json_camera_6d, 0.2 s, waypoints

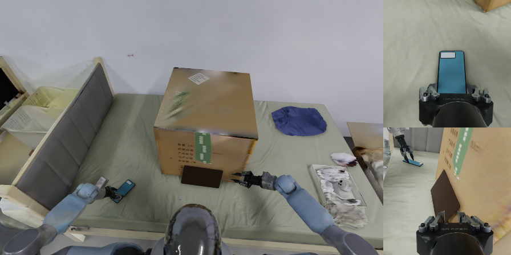R 241 291 1163, -74 4 67, 36 -82 45, 30. L -456 420 1272, 26 31 92, 81 44 -38, 71. Camera 1241, 2 -67 -74
{"right": {"position": [0.241, 0.291, 1.163], "rotation": [-0.567, -0.576, -0.589, 0.365, -0.817, 0.447], "gripper": 0.030}, "left": {"position": [-0.456, 0.420, 1.272], "rotation": [0.522, -0.843, 0.132, 0.812, 0.443, -0.380], "gripper": 0.071}}

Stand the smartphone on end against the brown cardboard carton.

{"right": {"position": [0.241, 0.291, 1.163], "rotation": [-0.566, -0.575, -0.591, 0.363, -0.817, 0.448], "gripper": 0.029}, "left": {"position": [-0.426, 0.404, 1.235], "rotation": [0.508, -0.856, 0.098, 0.779, 0.409, -0.475], "gripper": 0.050}}
